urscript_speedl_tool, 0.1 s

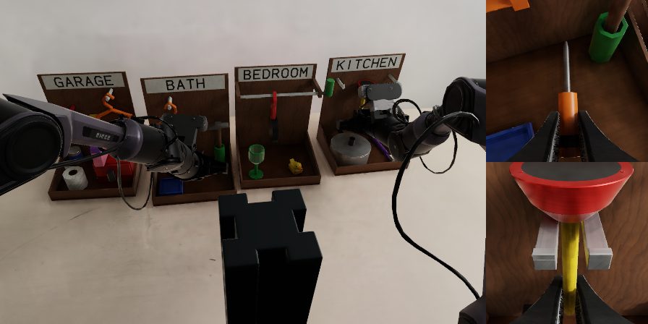R 286 493 750, -13 34 93, 99 0 14, 8. L -104 527 586, 11 77 63, 99 -2 -15, 13. Camera 579, 0 65 76, 100 0 0

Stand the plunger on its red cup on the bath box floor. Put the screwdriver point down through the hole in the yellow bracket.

speedl(in_tool([0.000, 0.000, 0.000, 0.00, 0.00, 0.00]), a=5) # right
rq_move(255) # right
speedl(in_tool([0.000, 0.000, 0.000, 0.00, 0.00, 0.00]), a=5) # left
rq_move(255) # left
